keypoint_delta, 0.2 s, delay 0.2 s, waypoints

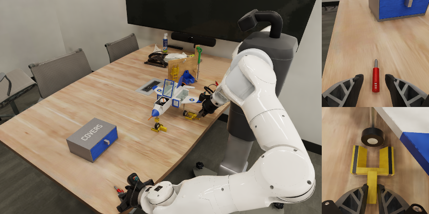R 220 724 967, -48 84 25, 47 1 88, 12. L -133 696 467, -59 58 57, 70 0 72, 30. Camera 744, 0 56 83, 100 0 0

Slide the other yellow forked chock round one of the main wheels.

R479504500511500519501500497 L500500500504499504498499498
